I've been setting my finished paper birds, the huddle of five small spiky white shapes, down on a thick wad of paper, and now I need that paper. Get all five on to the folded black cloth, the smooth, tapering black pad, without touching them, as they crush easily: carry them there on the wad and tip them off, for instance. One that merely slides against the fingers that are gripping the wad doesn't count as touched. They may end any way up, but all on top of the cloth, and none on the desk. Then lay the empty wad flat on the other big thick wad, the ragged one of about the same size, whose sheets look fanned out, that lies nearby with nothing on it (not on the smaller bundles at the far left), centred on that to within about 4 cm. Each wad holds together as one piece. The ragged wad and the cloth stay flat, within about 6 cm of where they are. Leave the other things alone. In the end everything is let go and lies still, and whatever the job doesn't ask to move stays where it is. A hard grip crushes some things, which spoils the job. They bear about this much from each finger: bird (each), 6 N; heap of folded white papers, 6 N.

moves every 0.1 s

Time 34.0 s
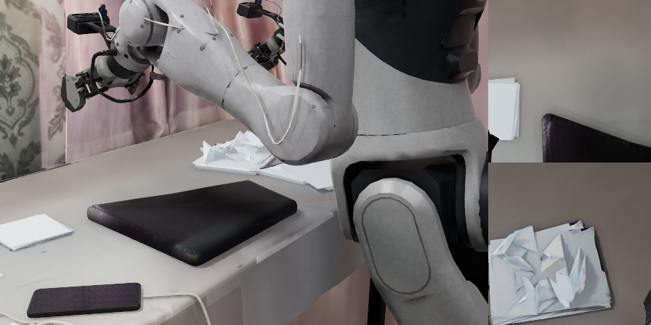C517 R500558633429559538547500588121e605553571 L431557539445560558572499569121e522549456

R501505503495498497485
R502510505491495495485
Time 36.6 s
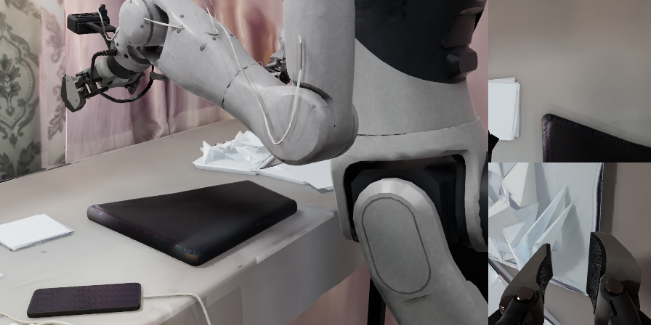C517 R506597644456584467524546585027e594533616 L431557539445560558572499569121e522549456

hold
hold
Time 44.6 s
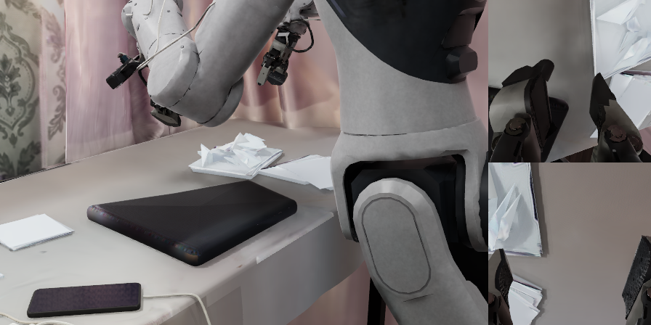C517 R514572656461592501536514592088e612513628 L465575573510590543546458578025e483538473

L517512513501497499500
L520516516503494501500e516509501
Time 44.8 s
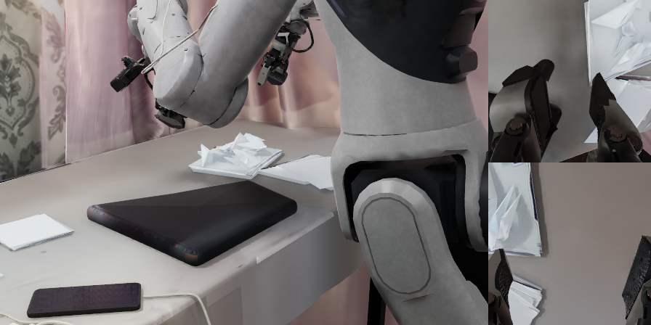C517 R514572656461592501536514592088e612513628 L467577576508589544543457579025e485539475

L530521518504494501500e523513502
L520513511502497501500
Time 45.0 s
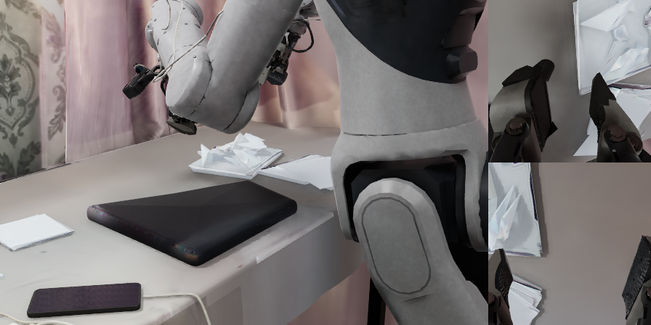C517 R514572656461592501536514592088e612513628 L472581579505588547541455580025e489541475

L520514511503496502500
Re500494503 L519518515505492506500
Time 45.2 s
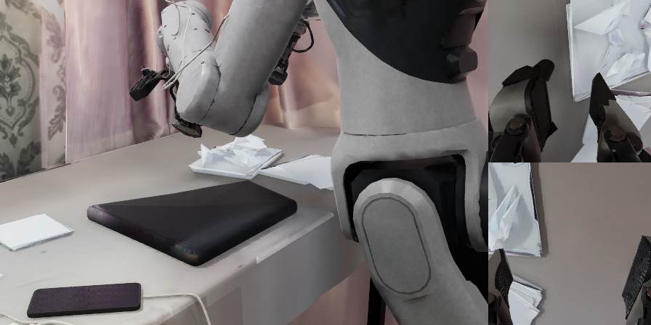C517 R514572656461592501536514592088e612513628 L474584582499587550539455580025e494543475

Re500494503 L527522515505493505500
L521514509503496503500e539512506
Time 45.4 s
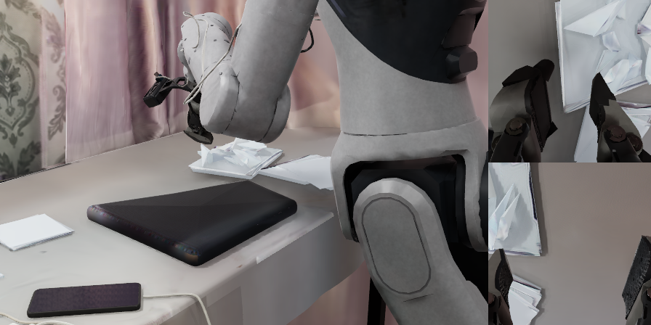C517 R514572656461592502536514592088e612512628 L479587585494585552537454580025e502546476

L515512506501497502500e536509508
L512513507501497501500
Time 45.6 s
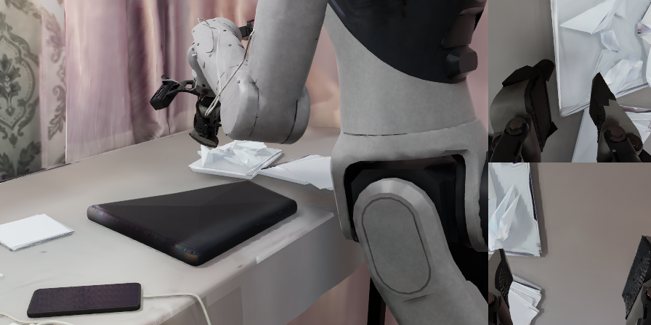C517 R514572656461592502536514592088e612512628 L482589586491584553536453581025e508548477

L512514507501497501500
L509511505501498501500
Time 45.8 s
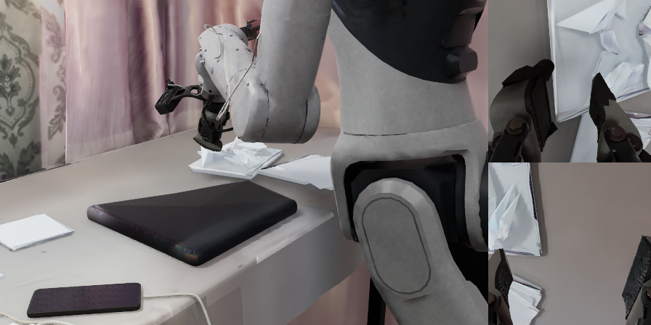C517 R514572656461592501536514592088e612512628 L483592588489584553535453581025e512548478

L509509504501499501500e526502506
L506507504501499501500e527501507
